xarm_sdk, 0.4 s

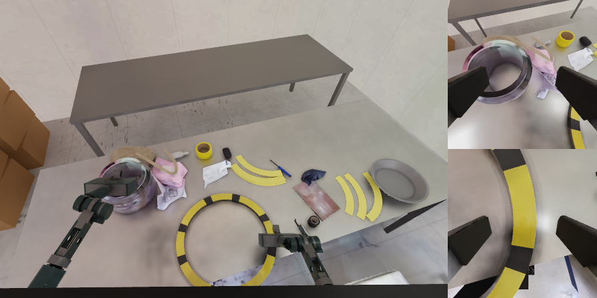R 414 -218 52, 37 0 -93, 0 -100 0, 80. L 586 405 275, 72 0 -69, -1 -100 -2, 80. Base. Camera 109 -1 1034, 64 0 -77, -1 -100 0
right.set_servo_cartesian([413.8, -218.1, 52.5, -179.9, -21.7, -0.1])
right.set_gripper_position(850)
left.set_servo_cartesian([585.8, 404.8, 275.3, -178.6, -46.0, -1.8])
left.set_gripper_position(850)
base.move(0.0, 0.0, 0.0)

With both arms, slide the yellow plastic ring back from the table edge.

right.set_servo_cartesian([413.7, -213.8, 52.8, -179.7, -21.8, 0.3])
left.set_servo_cartesian([585.7, 404.9, 275.3, -178.8, -46.1, -1.7])
base.move(-0.1, -0.1, 0.0)
